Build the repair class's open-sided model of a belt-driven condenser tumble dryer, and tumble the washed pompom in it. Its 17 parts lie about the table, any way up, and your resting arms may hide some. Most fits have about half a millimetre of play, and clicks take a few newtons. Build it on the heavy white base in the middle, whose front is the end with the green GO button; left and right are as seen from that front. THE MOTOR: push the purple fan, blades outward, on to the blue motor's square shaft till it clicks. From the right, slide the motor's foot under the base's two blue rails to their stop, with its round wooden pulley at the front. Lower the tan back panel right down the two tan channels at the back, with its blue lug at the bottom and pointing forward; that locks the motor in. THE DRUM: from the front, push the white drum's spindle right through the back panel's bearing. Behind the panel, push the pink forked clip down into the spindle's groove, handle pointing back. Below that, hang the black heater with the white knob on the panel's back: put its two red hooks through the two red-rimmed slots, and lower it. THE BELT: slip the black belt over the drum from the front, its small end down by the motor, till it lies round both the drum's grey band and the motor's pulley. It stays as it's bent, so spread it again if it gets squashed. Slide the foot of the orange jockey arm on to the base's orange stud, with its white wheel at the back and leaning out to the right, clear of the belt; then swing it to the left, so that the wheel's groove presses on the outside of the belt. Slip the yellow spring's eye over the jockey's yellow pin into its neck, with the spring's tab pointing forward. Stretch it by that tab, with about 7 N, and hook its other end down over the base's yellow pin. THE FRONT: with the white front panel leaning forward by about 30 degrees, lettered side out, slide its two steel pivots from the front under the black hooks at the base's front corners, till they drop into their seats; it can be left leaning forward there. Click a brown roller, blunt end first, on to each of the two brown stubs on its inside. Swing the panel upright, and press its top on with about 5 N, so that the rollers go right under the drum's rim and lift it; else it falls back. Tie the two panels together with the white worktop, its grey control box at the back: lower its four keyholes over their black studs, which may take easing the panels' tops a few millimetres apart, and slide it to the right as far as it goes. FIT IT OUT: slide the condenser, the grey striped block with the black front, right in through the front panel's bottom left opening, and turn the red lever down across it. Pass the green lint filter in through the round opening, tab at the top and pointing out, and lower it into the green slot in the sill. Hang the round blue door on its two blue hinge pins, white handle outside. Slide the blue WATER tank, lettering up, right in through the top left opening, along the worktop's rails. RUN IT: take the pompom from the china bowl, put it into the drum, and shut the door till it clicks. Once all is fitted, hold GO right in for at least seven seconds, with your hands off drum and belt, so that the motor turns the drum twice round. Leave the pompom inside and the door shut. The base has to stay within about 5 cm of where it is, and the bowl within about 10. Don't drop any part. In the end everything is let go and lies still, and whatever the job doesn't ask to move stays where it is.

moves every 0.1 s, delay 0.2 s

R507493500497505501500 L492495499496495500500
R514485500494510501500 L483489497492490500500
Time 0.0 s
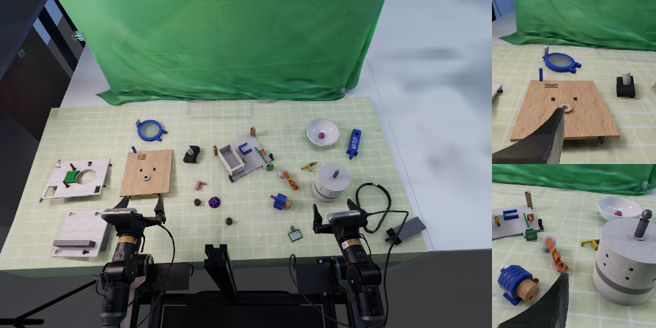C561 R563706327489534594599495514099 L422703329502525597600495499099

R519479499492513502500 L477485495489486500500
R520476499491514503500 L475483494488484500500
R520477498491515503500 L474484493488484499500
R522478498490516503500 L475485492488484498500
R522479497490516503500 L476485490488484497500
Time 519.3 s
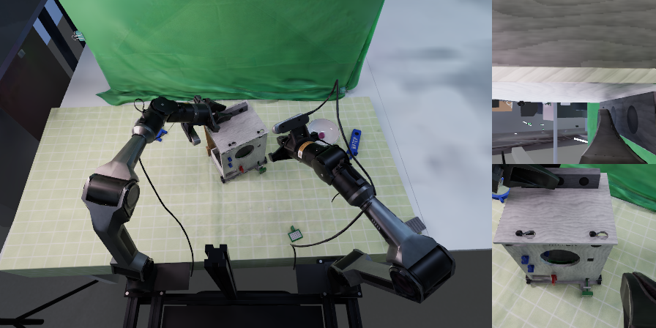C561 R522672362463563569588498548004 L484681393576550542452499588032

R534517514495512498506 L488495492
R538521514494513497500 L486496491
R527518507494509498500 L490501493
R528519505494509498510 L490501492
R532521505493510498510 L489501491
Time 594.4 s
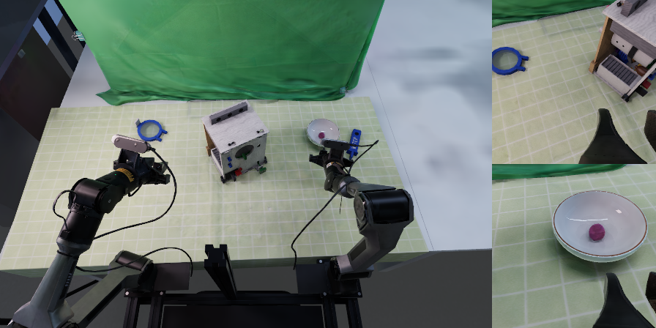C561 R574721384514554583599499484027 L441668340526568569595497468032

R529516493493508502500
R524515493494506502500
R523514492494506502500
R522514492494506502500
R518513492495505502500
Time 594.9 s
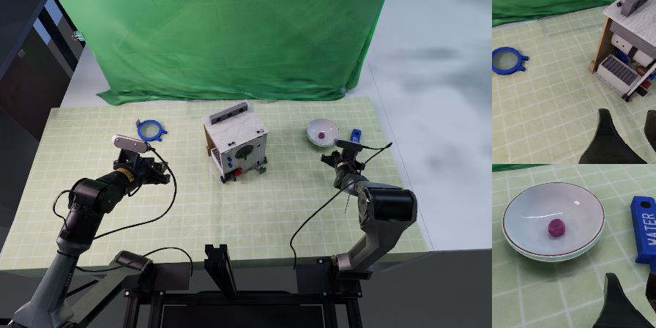C561 R587724382522559578596499473027 L441668340526568569595497468032

R514513493495504502500
R512512493495503502500
R510512494495502502500
R510511494496502502500
R510511495496503502500
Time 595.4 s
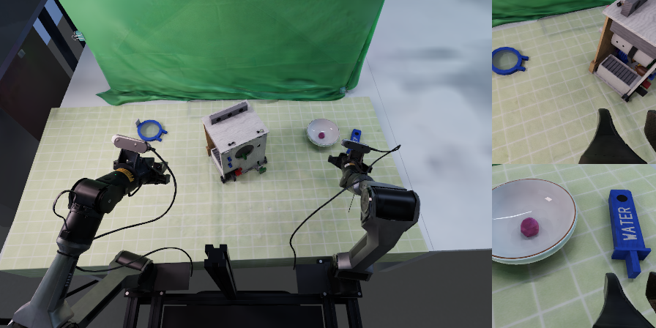C561 R593725380526561575595499468027 L441668340526568569595497468032

R510511495496503502500
R507511495496502502500
R504511495496502502500
R502510496496501502500
R501510496497501502500
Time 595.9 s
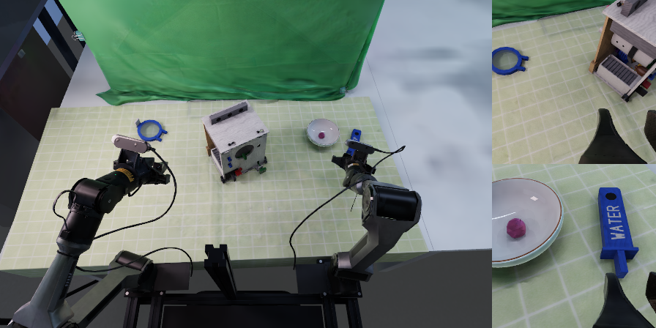C561 R595726380527562574594500466027 L441668340526568569595497468032

R501510496497501502500
R502510496497501502500
R501508497
R500505498
R500503499
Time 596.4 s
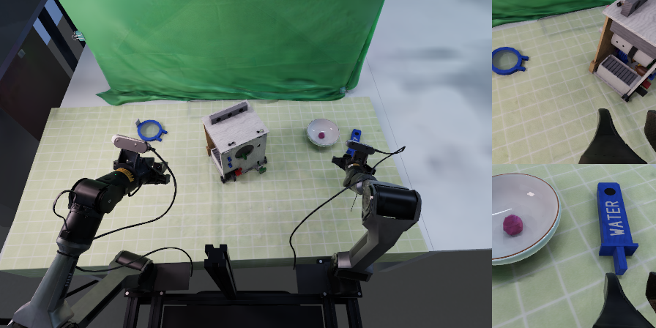C561 R596727379527564572594500465027 L441668340526568569595497468032

hold
hold
hold
hold
R503505506
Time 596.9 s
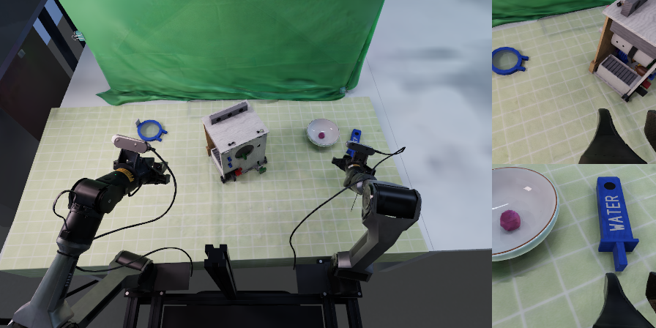C561 R596728379527564572594500465027 L441668340526568569595496468032

R505509511
R505507511
R505504512
R506503512503500498500
R506503513503500498500
R505501511503500499500
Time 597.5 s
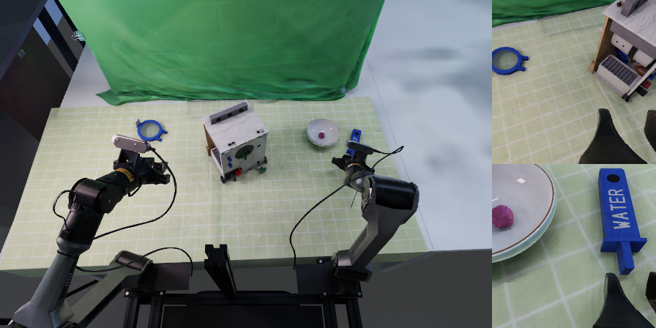C561 R597733382526566570594500465027 L441668340526568569595496468032

R504500510
R504500510
R504501510
R504501510
R503499508
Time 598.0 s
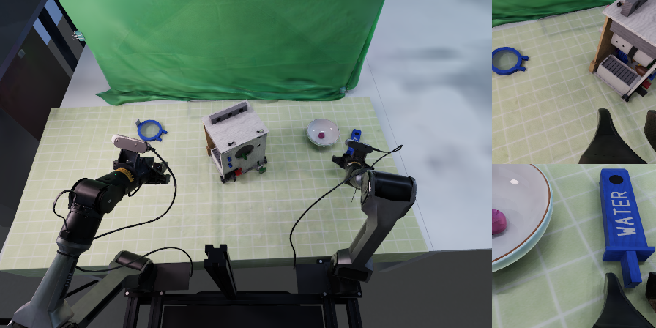C561 R598735385526566571594500465027 L441668340526568569595496468032

R502498506
R502496504
R502496504
R502495503
R502495503
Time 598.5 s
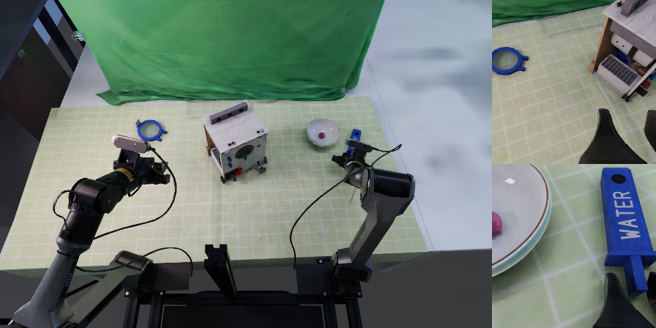C561 R599736386526566571594500465027 L441668340526568569595496468032

R501496503
R500497502
R500498501
hold
hold
R500500500500500500473
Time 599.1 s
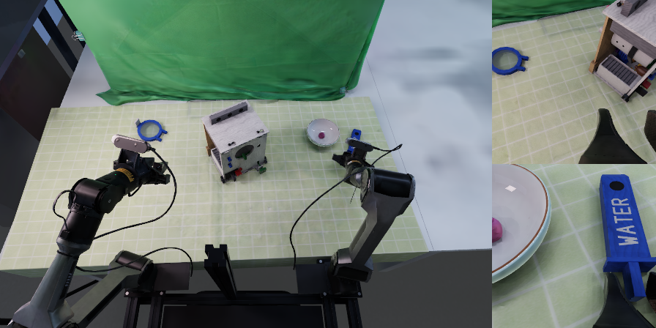C561 R599736387527564572594500465027 L441668340526568569595496468032

R500500500500500500473
R500500500500500500487
R500500500500500500494
R500500500500500500494
R500500500500500500494
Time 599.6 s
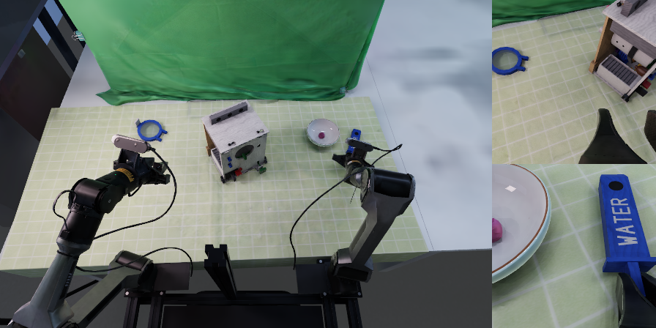C561 R599735387527564572594500465008 L441668340526568569595496468032

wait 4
R499496500
R499493500
R499485499
R499477499499499500494
R495468503500498501494
R492463507500496503494
R483454511501494505494
R476448513501491506494
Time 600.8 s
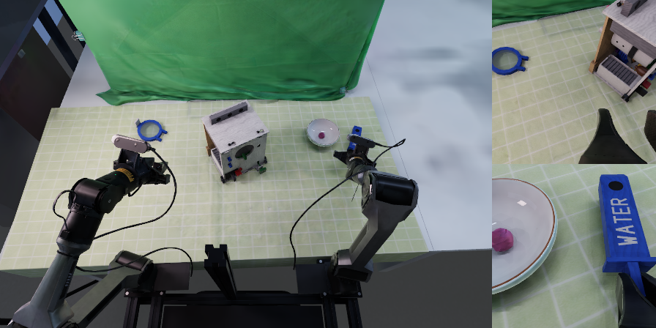C561 R598727388524565572594502466008 L441668340526568569595496468032

R465444511501488506494
R457443508501486506494
R454446500501486503494
R454448494500488502494
R454452487500491501494
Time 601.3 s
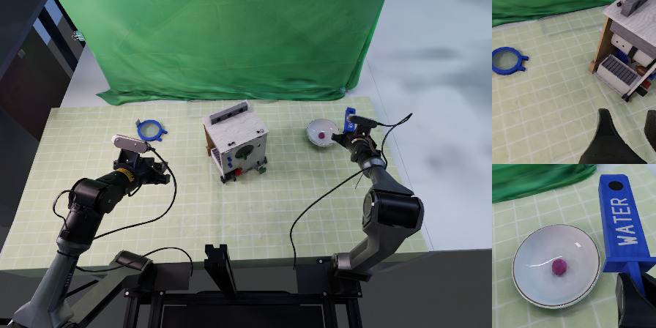C561 R586705393509565576598509480008 L441668340526568569595496468032

R455453483500492499494
R454456478501493498494
R453458475501494498494
R458465474501495499494
R464471475501496500494
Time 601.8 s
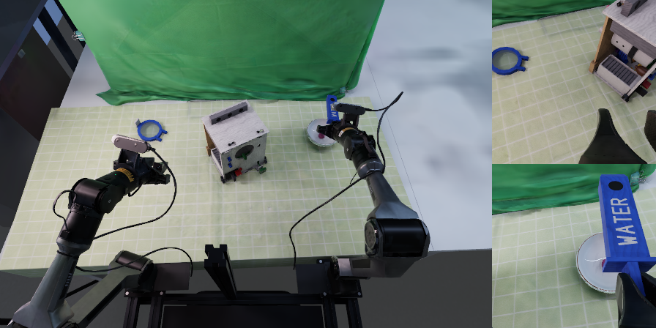C561 R566687386500564577599508493008 L441668340526568569595496468032

R468475476502496500494
R470477475502496500494
R470477474503496501494
R471478473503495501494
R472479472503495502494
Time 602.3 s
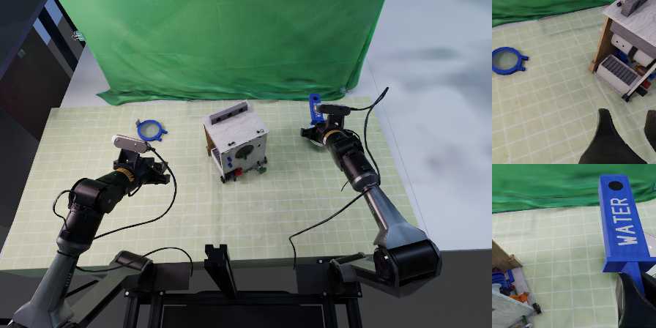C561 R551677377494562578600509500008 L441668340526568569595496468032

R472481470503495502494
R473483470503495502494
R475485468503495503494
R476487466503494503494
R477490466503494503494
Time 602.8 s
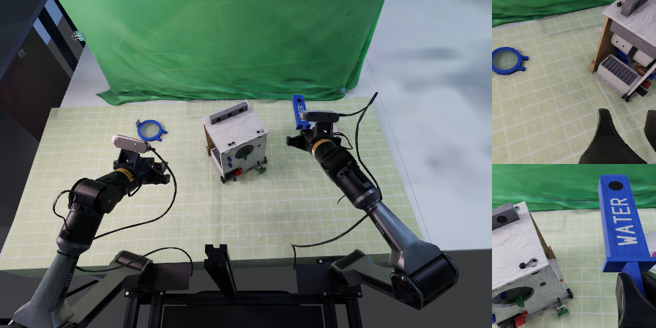C561 R538669366485557580599513510008 L441668340526568569595496468032

R478492465503494503494
R479494464503493504494
R480494464502493504494
R481498464502492504494
R481501464502492504494
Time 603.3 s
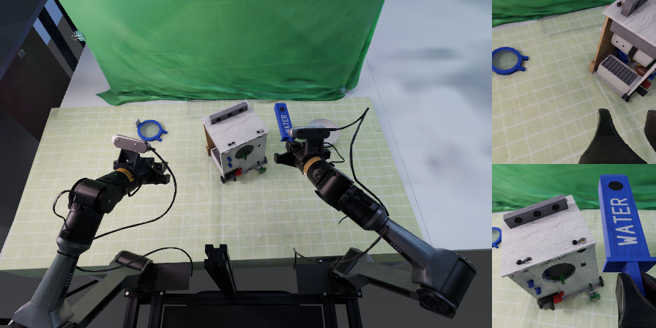C561 R526664351471552580596519522008 L441668340526568569595496468032

R481503464501491504494
R481510467501491502494
R481516469500492500494
R481520471500492498494
R483526476500494494494
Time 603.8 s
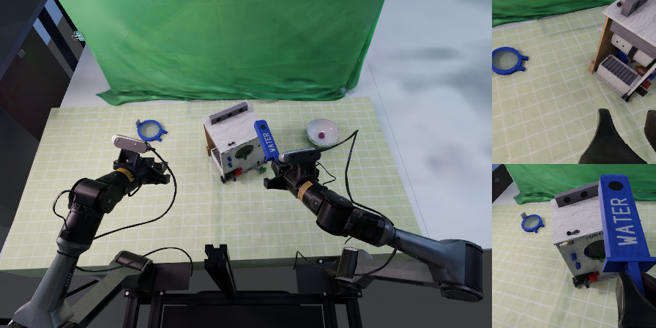C561 R515666336456549575590524537008 L441668340526568569595496468032

R484531481501495491494
R484536485501495488494
R485541491501496485494
R487541496501498484494
R489537499501498485494
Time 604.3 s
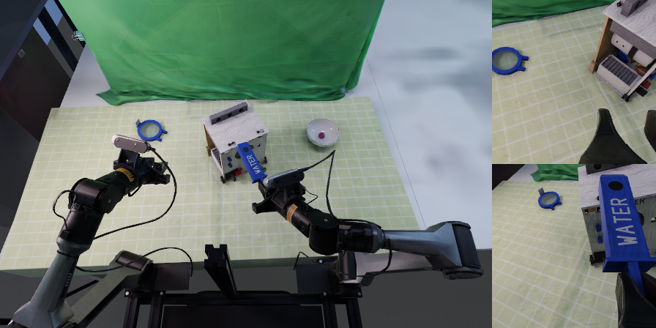C561 R507676327453553570587518545008 L441668340526568569595496468032

R493527500501499489494
R494519505501499492494
R494515510502500493494
R494514511502499493494
R496510510502500495494
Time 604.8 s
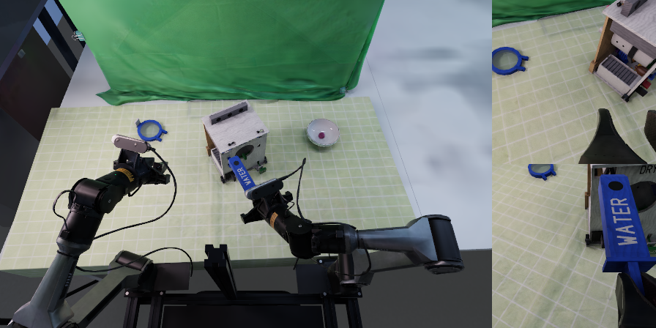C561 R503688326459561568588505548008 L441668340526568569595496468032

R497505510502500496494
R497501511502500497494
R497499511
R496499511
R496499511
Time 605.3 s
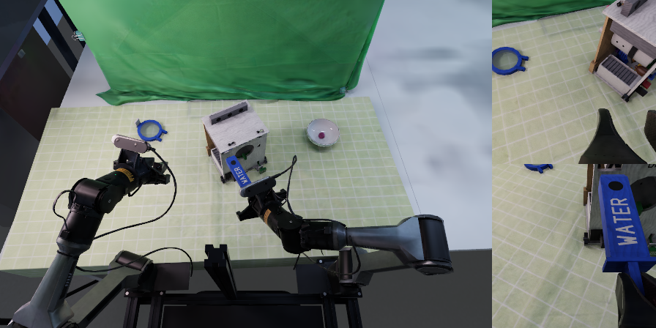C561 R501691330462562569588502548008 L441668340526568569595496468032

R497500510
R499500507
R500500504
R501500503
R501499503
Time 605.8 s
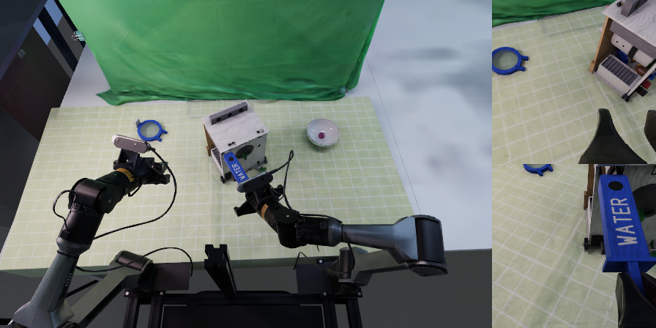C561 R499691332461562569588502548008 L441668340526568569595496468032

R501499503
R501500503
R501500502
hold
hold
hold
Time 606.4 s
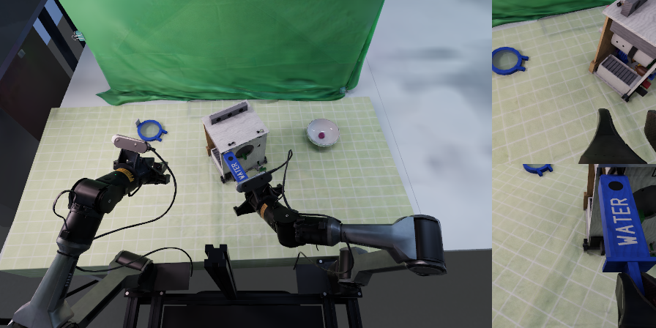C561 R499691333462562569588500548008 L441668340526568569595496468032

R500499503500500501494
R500498506
R499499505
R498499501
R498500499
R498500499
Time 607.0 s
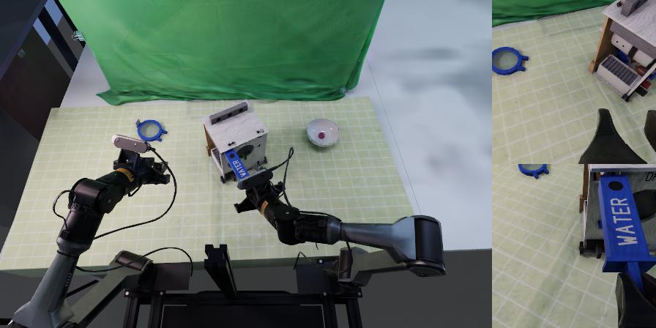C561 R500690335463561570588500547008 L441668340526568569595496467032

R498500499
R498500499
hold
hold
hold
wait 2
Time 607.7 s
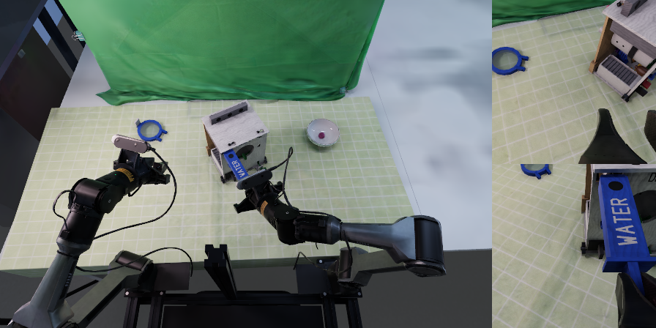C561 R499690334462561569588501548008 L441668340526568569595496467032

R499500500499500501494
R498500500
R497500502
R497500504
R497501505
R496501505
R496500506
R496500506
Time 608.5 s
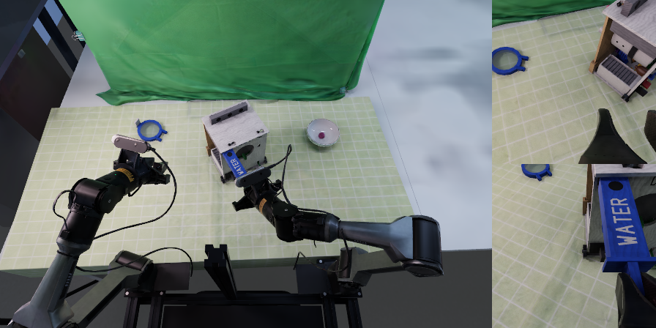C561 R498690336461561569588501548008 L441668340526568569595496467032

R498500504
R499499502
R499499500
hold
hold
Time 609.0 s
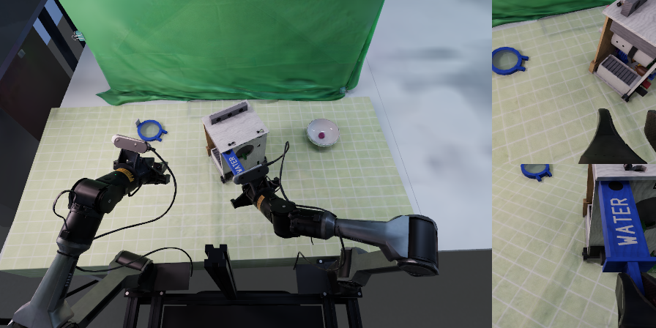C561 R497690338461561569588501548008 L441668340526568569595496467032

R498499503
R497499506
R496499508
R495500508
R496500506
R496499506
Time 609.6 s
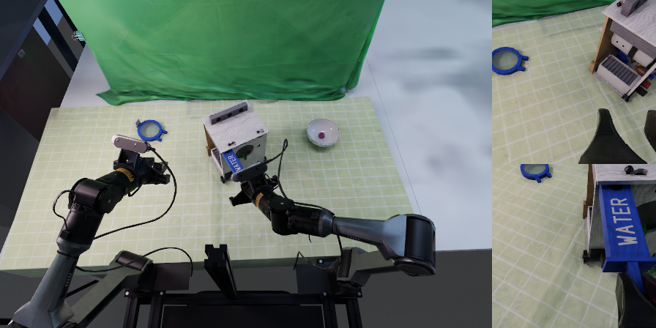C561 R496690340462562569588501548008 L441668340526568569595496467032

R496499506
R497499506
R498500503
hold
hold
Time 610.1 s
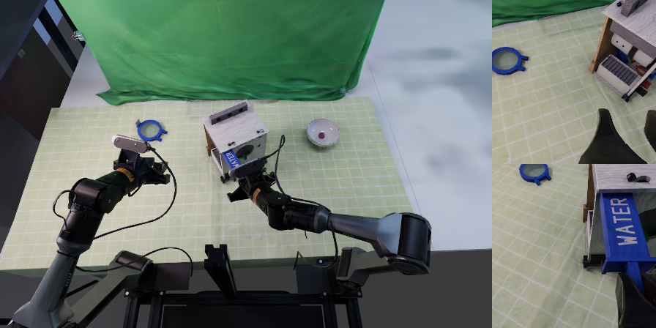C561 R495690342462562569588501548008 L441668340526568569595496467032

hold
R496499506
R493499512499500501494
R492499514
R493499513
R493499511
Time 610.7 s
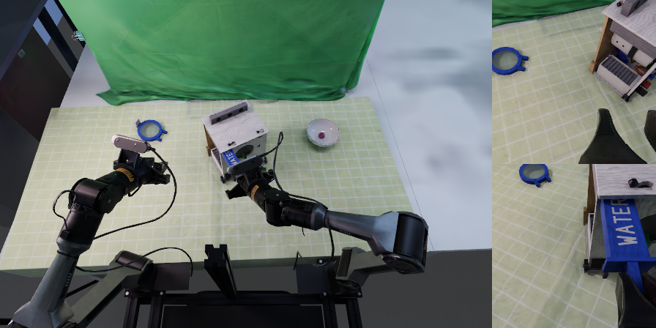C561 R493690345462562568588502548008 L441668340526568569595496467032

R495500507
R496500506
R496500506
R495499508
R495499508
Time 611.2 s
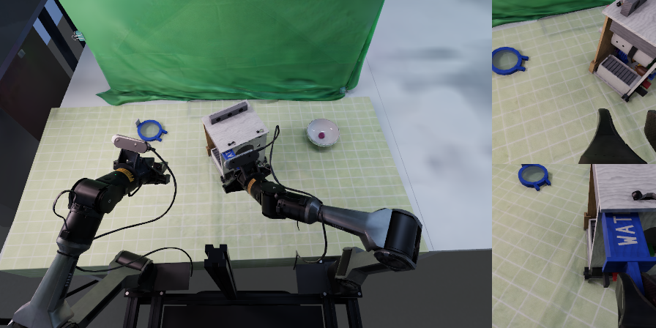C561 R491690348461562568588502548008 L441668340526568569595496467032

R496500506
R497500503
R499500501
hold
hold
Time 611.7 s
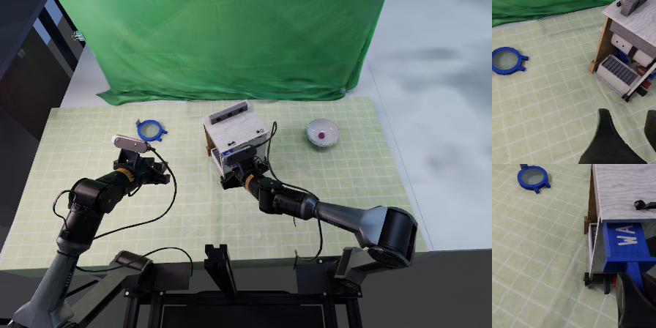C561 R490690351462562568588502548008 L441668340526568569595496467032

hold
R498500502
R497499504
R495499508
R493499511501500501494
R492499513
R492499513
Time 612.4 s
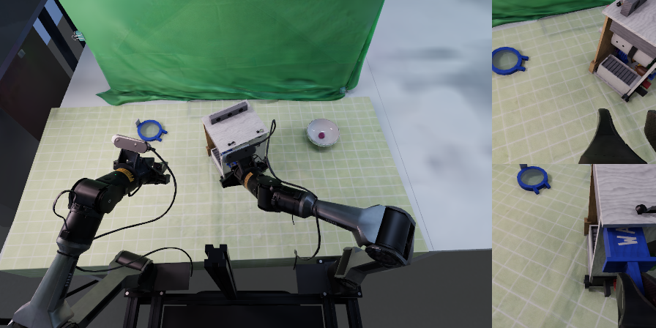C561 R489690353462562568588502548008 L441668340526568569595496467032

R494499510
R494499509
R495499508
R495499509
R496499506
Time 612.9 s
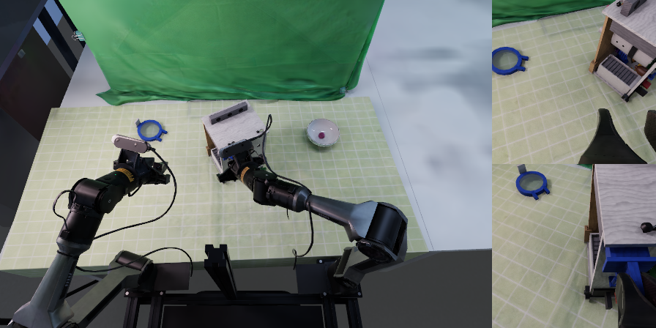C561 R487690357461562569588502548008 L441668340526568569595496467032

R497499505
R497499505
R496499506
R496499506
R497499504
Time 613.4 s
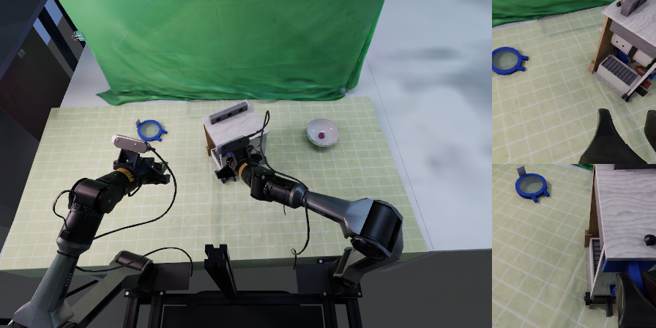C561 R485690359461562569588502548008 L441668340526568569595496467032

R498499502
hold
hold
hold
R499499501500500501514
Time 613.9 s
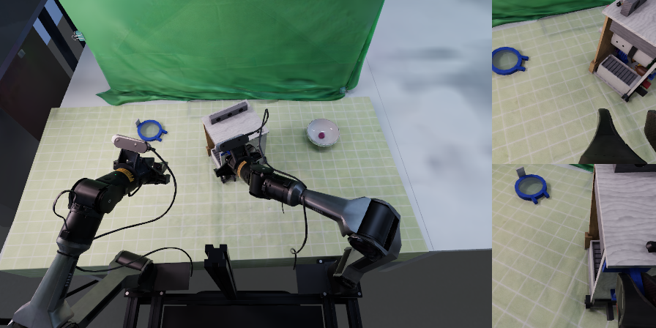C561 R485690360461562569588502548008 L441668340526568569595496467032

R499499501500500501513
R499500500500500500509
R501502499
R502502499
R502502498
R502502498
R502502499
R502502499
R501502499
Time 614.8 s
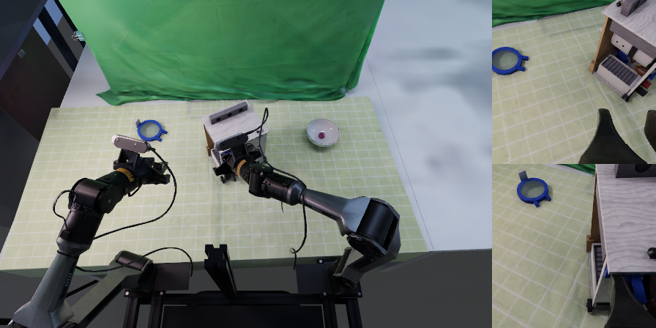C561 R484689361461561569588503548019 L441668340526568569595496467032

hold
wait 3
R502499497
R503497495
R505492489
R507485484
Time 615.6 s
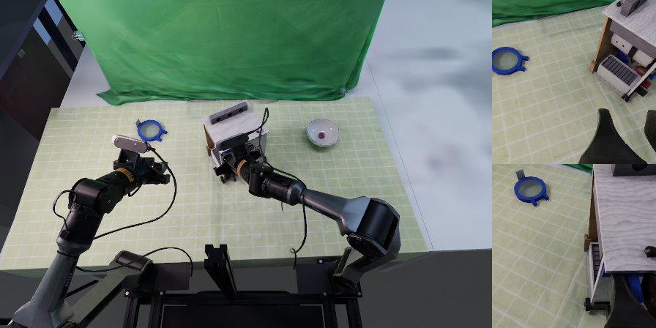C561 R485690361462562569588502547019 L441668340526568569595496467032

R509480482
R510479482
R513471488500502501500
R514463495500504501500
R518463510499508500500
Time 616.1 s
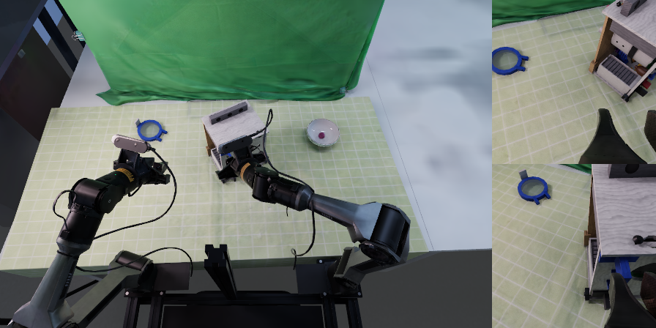C561 R488684355462562569588502547019 L441668340526568569595496467032

R521466521498510500500
R523472527497511500500
R526485531496513499500
R527496533495513498500
R527502534494513498500
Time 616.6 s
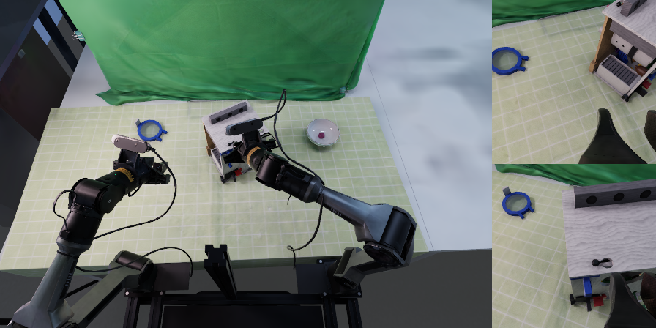C561 R496671362472564571594503534019 L441668340526568569595496467032

R528505534494513499508
R529507533495512499508
R529508531495512499500
R530509530495512500500
R531510529495512500500
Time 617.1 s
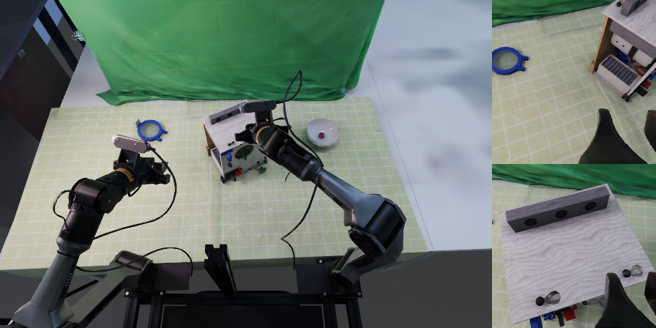C561 R508674375487571569599502516026 L441668340526568569595496467032

R531511527496512500500
R532512526496511500507
R533513526496511501507
R533513525496511501500
R534514523497511501500
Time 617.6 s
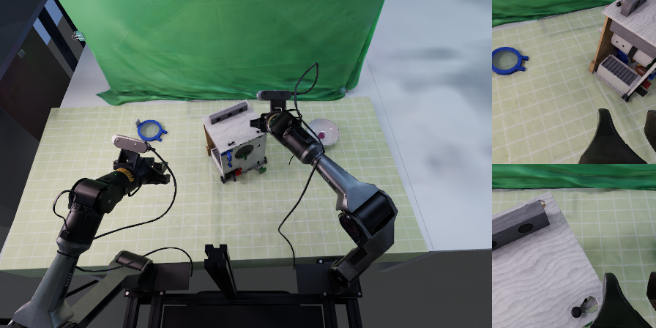C561 R521680386499576565600501499032 L441668340526568569595496467032

R534515522497511501500
R533516521497511501500
R534517521497511501500
R534517520497511502500
R534517519498511502500
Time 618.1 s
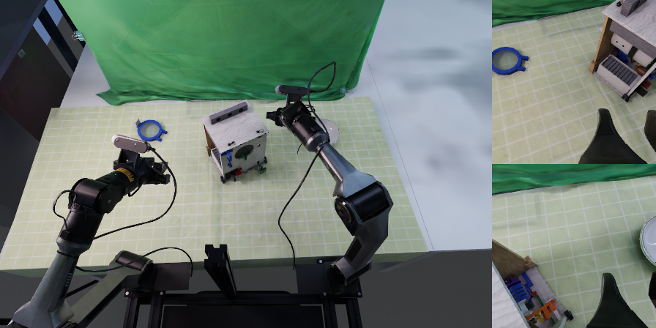C561 R536688394510580559599500484032 L441668340526568569595496467032

R534518518498511502500
R533519517499511503500
R532519517499511503500
R532521515499510503500
R532524514499510503500
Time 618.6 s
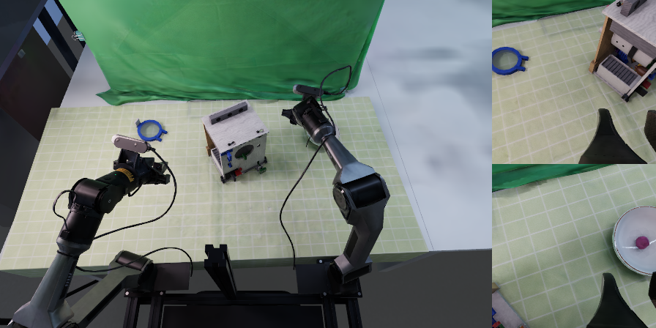C561 R551697400518584552595499469032 L441668340526568569595496467032

R531524513500510503500
R530529510500509502500
R528532507499509502500
R525532506499508502500
R519522505500505501500
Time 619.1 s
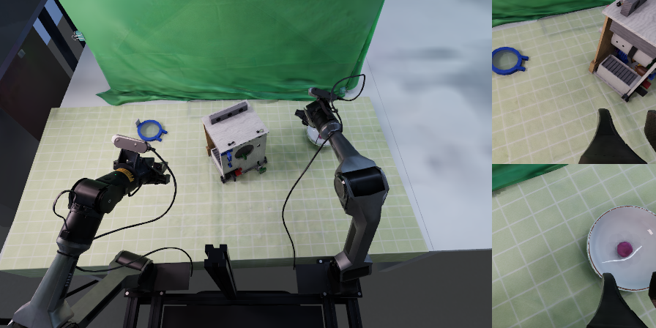C561 R563708403523586546590500457032 L441668340526568569595496467032

R513519504501503501500
R509518503
R507518503501502501500
R507517502
R506513502
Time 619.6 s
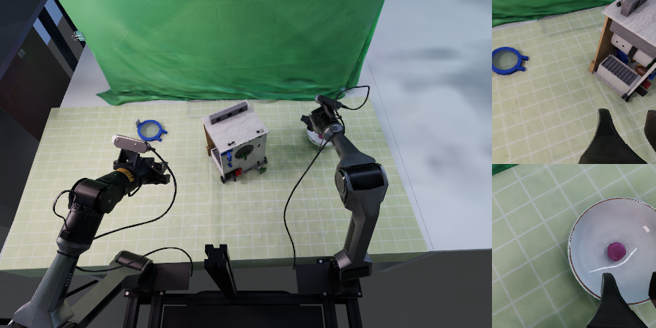C561 R568717403524587543588500452032 L441668340526568569595496467032

R506511502
R505509503
R505509503501502500500
R505509502
R505509502
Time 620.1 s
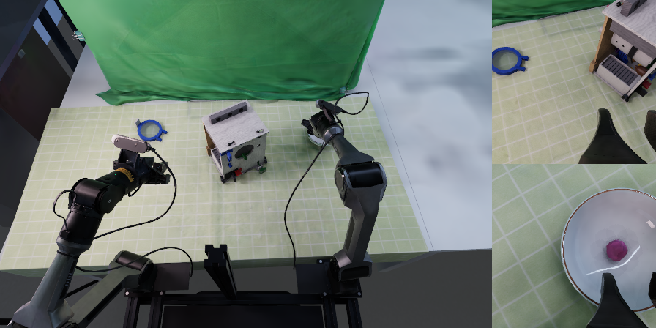C561 R569722403524587543587500452032 L441668340526568569595496467032

R504506502
R504503502
R503501502
R503501502
R503500502
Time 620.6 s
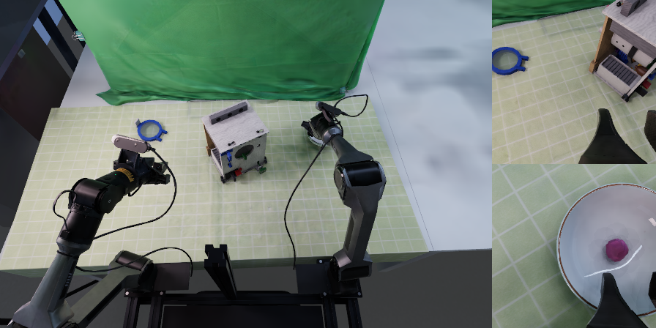C561 R570724403524587542587499451032 L441668340526568569595496467032

R503500502
R502500502
hold
hold
hold
hold
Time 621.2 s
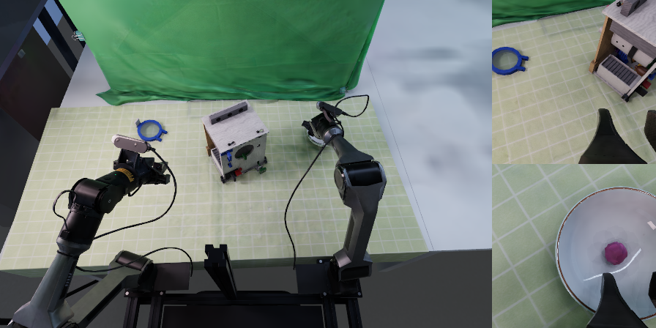C561 R570724403524587543587500450032 L441668340526568569595496467032

R503508505
R505514509
R504512509
R504509511
R503505512
R503505513
